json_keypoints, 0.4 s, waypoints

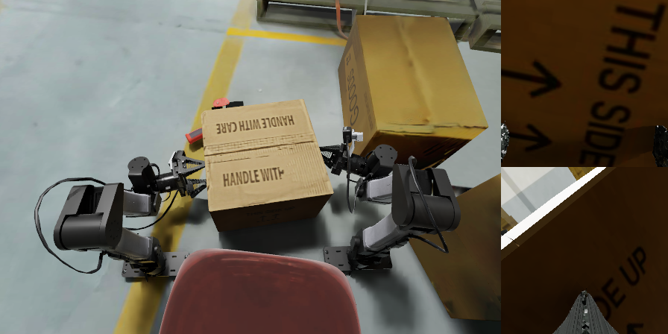R 300 -197 170, 45 89 -2, 73 -38 -57, 0. L 245 150 144, 24 -97 -5, 18 -1 98, 94. Camera -120 11 881, 46 0 -89, -3 -100 -1
{"right": {"points": [246.5, -303.9, 172.7, 293.1, -192.9, 175.7, 307.6, -200.5, 164.3]}, "left": {"points": [215.5, 266.2, 150.4, 254.6, 149.4, 200.1, 234.6, 150.5, 87.8]}}

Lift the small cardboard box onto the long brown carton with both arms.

{"right": {"points": [247.3, -288.9, 185.3, 277.1, -172.3, 190.2, 293.6, -177.8, 180.5]}, "left": {"points": [232.9, 257.6, 164.7, 260.4, 139.2, 218.6, 255.9, 141.3, 104.7]}}
